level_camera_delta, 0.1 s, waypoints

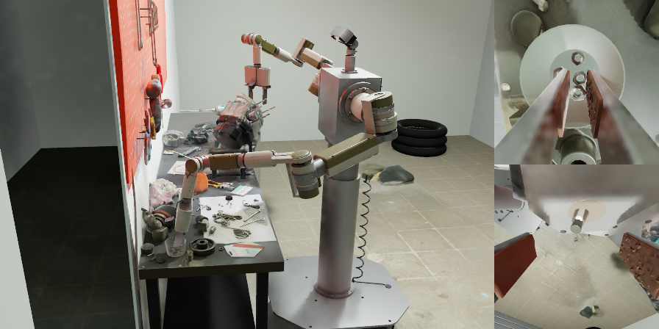R 53 507 2335, 2 100 2, -74 0 68, 84. L -246 832 1462, -22 98 -2, -11 0 99, 15. Camera 867, 0 34 94, 100 0 0

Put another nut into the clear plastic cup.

R500500500500500500500 L501487498500500500506
